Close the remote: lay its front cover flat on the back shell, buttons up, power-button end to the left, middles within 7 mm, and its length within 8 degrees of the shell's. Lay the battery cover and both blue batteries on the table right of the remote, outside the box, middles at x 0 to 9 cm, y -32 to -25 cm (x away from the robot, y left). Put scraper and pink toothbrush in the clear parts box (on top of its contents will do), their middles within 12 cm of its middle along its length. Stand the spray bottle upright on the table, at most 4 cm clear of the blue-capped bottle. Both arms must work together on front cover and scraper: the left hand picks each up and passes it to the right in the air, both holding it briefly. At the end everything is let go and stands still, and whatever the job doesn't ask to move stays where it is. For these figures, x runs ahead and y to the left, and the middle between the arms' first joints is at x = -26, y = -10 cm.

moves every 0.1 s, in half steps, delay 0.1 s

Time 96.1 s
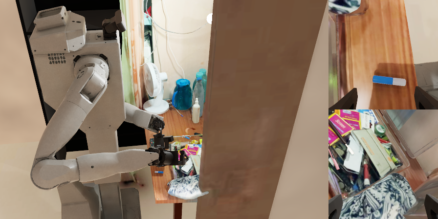C534 R521777556559558557581457460088e388735486 L495817588504582443400503498061e409788685

L510442528
L514448532
L523454536e506500499
L518462529e499500490
L512468516
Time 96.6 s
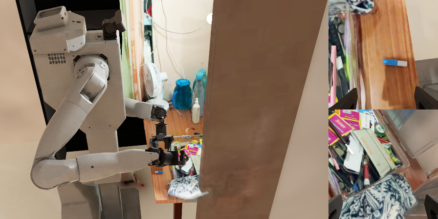C534 R521777556559558557581457460088e388735486 L497805594503582443400503498061e411787687

L496480499
L502492502
hold
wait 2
L505502507500502500500e501500504
L517508523500506498500e507500507
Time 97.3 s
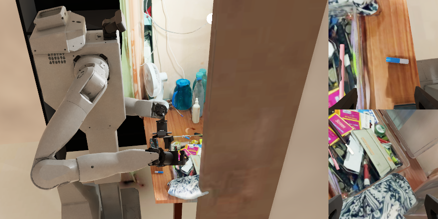C534 R521777556559558557581457460088e388735486 L498801596504582442400503498061e411787686

L534514543503510494500e514498512
L553522568505514491500e523496520
L562526588507518491500e529496526
L569530607508522489500e532494531
L574528620510524489500e536492533
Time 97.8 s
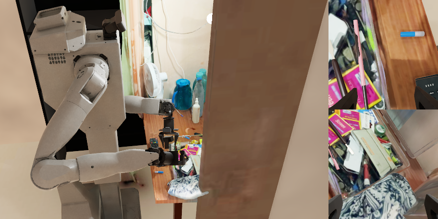C534 R521777556559558557581457460088e388735486 L509805610501583444401509512061e416787690

L570526631512524490500e536490533
L567522637512524490500e535490535
L561516640510522489500e531490535
L553514635512520490500e530488533
L545510624511518492500e526490528
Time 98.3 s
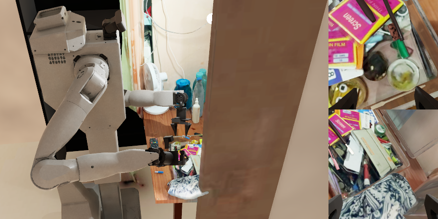C534 R521777556559558557581457460088e388735486 L526810643499587451407517534061e424785697

L535506604509516493500e525490524
L525502576505512495500e518492519
L515502547505506497500e510496512
L505502521e505498505
L499502504
